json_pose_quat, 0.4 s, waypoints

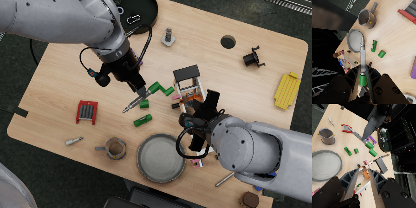R 320 23 176, 39 53 -75, 89 1 46, 23. L 335 138 149, -24 -51 -83, 50 67 -55, 12. Camera 93 23 937, 27 9 -96, 33 -95 0
{"right": {"position": [0.320, 0.023, 0.176], "rotation": [0.027, -0.612, -0.709, -0.350], "gripper": 0.023}, "left": {"position": [0.335, 0.138, 0.149], "rotation": [0.039, -0.287, -0.912, 0.291], "gripper": 0.012}}

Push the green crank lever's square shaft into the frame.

{"right": {"position": [0.332, 0.000, 0.192], "rotation": [0.007, -0.534, -0.763, -0.363], "gripper": 0.022}, "left": {"position": [0.356, 0.075, 0.165], "rotation": [0.051, -0.308, -0.887, 0.341], "gripper": 0.000}}
